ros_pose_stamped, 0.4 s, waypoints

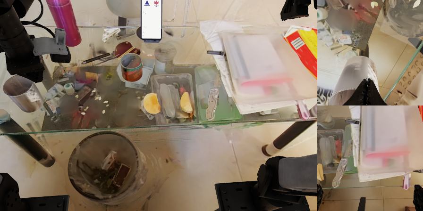R 275 -331 307, 48 -3 -88, -3 -100 1, 94. L 304 256 109, -2 1 -100, -94 -34 2, 3. Camera -82 0 558, 54 -8 -84, -8 -100 5
right_pose: {position: {x: 0.2746, y: -0.3311, z: 0.3072}, orientation: {x: 0.969, y: -0.015, z: 0.248, w: 0.010}}
right_gripper: {position: 0.0940}
left_pose: {position: {x: 0.3038, y: 0.2562, z: 0.1086}, orientation: {x: 0.817, y: -0.576, z: -0.013, w: 0.001}}
left_gripper: {position: 0.0033}

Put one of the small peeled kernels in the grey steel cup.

right_pose: {position: {x: 0.2746, y: -0.3311, z: 0.3073}, orientation: {x: 0.969, y: -0.015, z: 0.248, w: 0.010}}
left_pose: {position: {x: 0.3035, y: 0.3133, z: 0.1081}, orientation: {x: 0.844, y: -0.536, z: 0.001, w: 0.000}}
left_gripper: {position: 0.0000}
